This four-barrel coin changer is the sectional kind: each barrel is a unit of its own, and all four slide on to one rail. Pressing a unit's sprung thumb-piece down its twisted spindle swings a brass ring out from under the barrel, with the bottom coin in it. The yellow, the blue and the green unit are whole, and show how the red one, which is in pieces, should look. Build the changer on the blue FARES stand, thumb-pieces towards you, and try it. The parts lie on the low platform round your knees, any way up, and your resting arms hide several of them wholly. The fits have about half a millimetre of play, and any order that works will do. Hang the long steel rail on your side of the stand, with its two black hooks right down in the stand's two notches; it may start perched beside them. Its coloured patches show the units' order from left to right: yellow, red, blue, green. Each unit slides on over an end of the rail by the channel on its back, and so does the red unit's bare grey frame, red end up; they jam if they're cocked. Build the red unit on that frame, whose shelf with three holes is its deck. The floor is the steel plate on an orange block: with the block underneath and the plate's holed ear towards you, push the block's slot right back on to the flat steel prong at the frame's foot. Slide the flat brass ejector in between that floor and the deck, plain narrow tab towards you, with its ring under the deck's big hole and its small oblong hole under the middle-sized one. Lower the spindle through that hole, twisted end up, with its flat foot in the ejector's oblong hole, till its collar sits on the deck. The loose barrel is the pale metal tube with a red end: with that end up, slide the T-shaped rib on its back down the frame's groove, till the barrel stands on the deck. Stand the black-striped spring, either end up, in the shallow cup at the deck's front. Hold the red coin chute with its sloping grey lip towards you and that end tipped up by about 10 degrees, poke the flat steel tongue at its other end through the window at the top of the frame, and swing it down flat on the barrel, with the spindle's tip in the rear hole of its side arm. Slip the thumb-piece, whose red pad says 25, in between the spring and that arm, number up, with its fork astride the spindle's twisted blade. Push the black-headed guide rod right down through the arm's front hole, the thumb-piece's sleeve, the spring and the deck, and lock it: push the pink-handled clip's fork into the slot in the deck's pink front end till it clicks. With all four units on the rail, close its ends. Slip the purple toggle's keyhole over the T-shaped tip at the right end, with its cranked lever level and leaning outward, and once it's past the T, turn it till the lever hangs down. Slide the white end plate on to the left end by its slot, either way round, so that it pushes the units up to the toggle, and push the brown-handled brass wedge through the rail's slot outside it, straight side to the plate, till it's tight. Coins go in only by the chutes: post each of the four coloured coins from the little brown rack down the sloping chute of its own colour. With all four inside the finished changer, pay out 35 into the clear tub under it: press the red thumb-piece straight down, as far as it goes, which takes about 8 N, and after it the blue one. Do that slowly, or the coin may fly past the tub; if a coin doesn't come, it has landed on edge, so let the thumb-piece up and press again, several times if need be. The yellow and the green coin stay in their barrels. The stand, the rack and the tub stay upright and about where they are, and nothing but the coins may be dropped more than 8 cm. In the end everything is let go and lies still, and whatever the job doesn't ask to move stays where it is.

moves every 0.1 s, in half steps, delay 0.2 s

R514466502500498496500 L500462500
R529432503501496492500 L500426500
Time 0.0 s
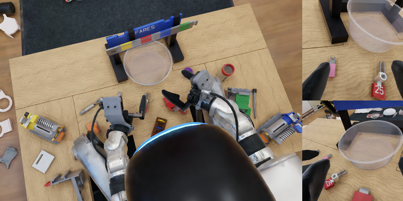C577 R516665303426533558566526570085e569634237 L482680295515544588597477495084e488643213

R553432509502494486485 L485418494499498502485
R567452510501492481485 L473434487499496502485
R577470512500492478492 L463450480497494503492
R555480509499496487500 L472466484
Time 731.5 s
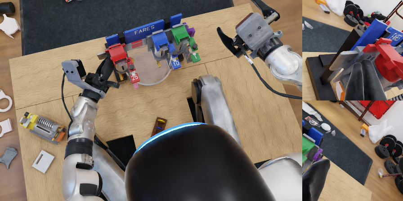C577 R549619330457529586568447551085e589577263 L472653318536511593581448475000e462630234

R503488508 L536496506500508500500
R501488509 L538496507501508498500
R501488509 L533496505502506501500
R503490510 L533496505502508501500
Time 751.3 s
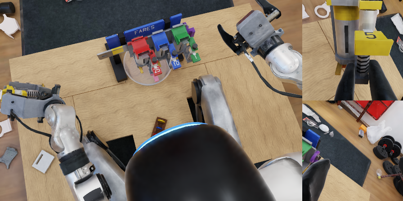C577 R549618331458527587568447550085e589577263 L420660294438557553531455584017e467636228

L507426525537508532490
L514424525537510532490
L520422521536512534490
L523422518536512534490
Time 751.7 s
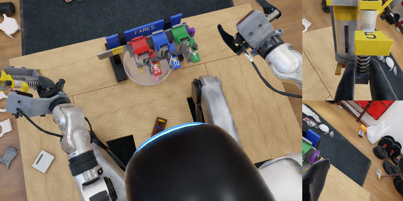C577 R549618331458527587568447550085e589577263 L423651300435535568544445571017e470637227

L531422515537514532490
L536420513535514530490
L540420512532518533490
L541420515531520534490
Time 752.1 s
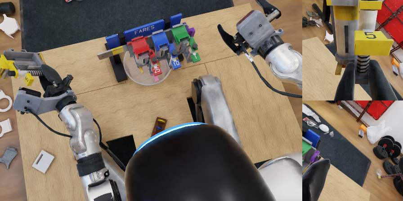C577 R549618331458527587568447550085e589577263 L431639305441508580562440551017e472639225

L547424513529520536490
L548426509527520535490
L554430505527520535490
L558430502528522533490
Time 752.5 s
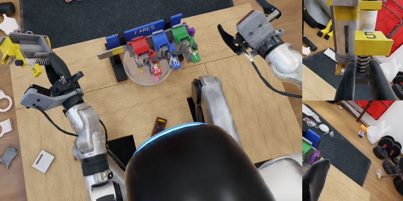C577 R549618331458527587568447550085e589577263 L439629309452488587576445534017e473639225

L560434496528522533490
L565438494528524533490
L567442490527524535490
L567446489525522534490
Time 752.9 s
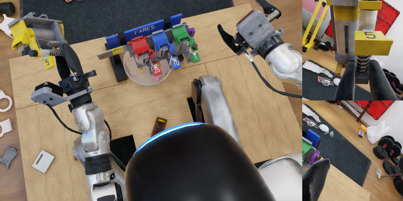C577 R549618331458527587568447550085e589577263 L451620310471469590589456513017e473639225

L565452488522522535490
L565456490521522534490
L541466491516514524490
L536474491513510521490
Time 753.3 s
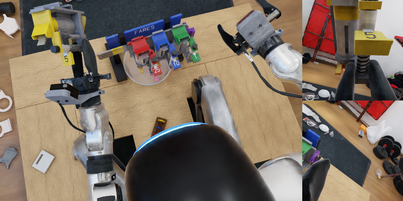C577 R549618331458527587568447550085e589577263 L465612310496454589596475491017e472639225

L532478491511510520490
L536478491512512522490
L518480492511506515490
L512484492510504513490
